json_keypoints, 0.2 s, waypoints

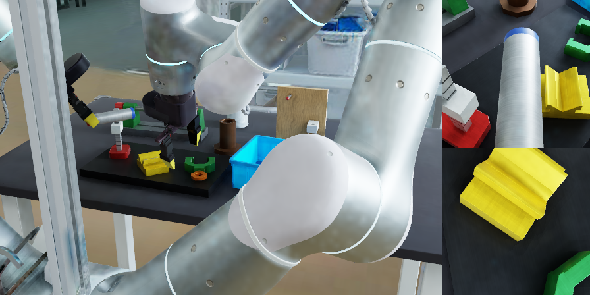R 462 4 91, 33 8 -94, 91 -28 30, 83. L 451 220 151, 40 -42 -81, -72 -69 0, 26. Camera -563 -394 560, 88 27 -39, 29 -96 -1
{"right": {"points": [422.4, -5.3, 204.3, 415.0, 18.7, 76.2, 509.0, -9.9, 106.7]}, "left": {"points": [402.3, 270.2, 248.5, 434.3, 203.9, 151.0, 467.4, 235.7, 151.0]}}

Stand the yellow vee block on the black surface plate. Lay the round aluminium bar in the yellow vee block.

{"right": {"points": [412.6, -30.3, 202.0, 429.7, 23.5, 83.8, 494.2, -56.5, 103.1]}, "left": {"points": [403.2, 203.9, 204.9, 442.6, 146.0, 107.0, 457.4, 159.5, 107.0]}}
